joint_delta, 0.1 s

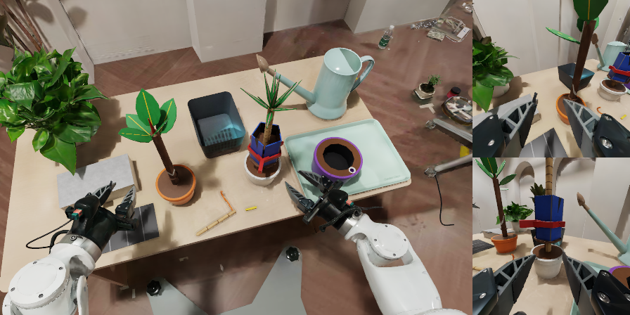R joints -119 -66 102 -101 25 -11 38, 392 -224 109, 83 55 -9, 56 -83 0, 45. L joints 114 -71 -104 -133 -14 42 -25, 414 201 203, 84 -35 -40, -39 -92 0, 42. Camera 104 0 817, 48 -10 -87, -20 -98 0

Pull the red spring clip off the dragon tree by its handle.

R528502479518491501499501 L493497535493510505509490
